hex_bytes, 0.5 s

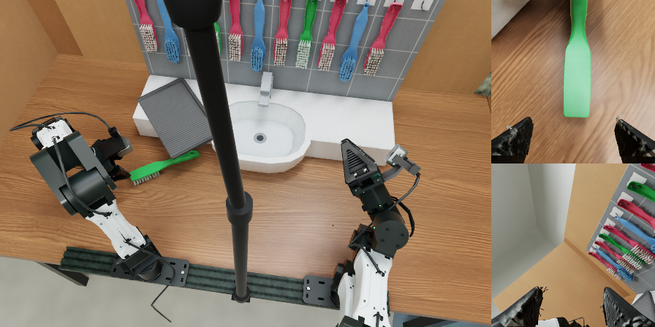R 203 610 405, -49 -48 73, 25 73 64, 43. L -357 885 519, 48 84 26, 48 -1 -88, 69. Camera 981, 0 86 51, 100 0 0

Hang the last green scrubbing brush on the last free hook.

7CB7D07C982E7F48408D97A87FF87C7FF819808482
